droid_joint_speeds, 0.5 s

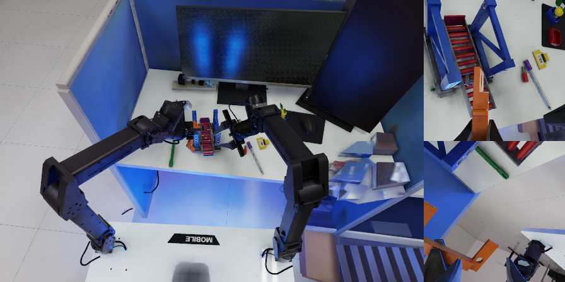R joints 16 101 84 -50 -51 73, 336 -59 199, 0 79 -61, -73 -42 -54, 32. L joints -38 90 77 -30 2 -33, 359 29 212, 54 -45 -72, -19 -89 41, 10. Camera -171 -44 946, 56 0 -83, 4 -100 3

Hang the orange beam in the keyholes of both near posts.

[-0.13, -0.28, -0.64, 0.82, 0.07, -0.98, 0.62, 0.08, 0.38, 0.27, -0.22, 0.45, 1.30, 1.00]
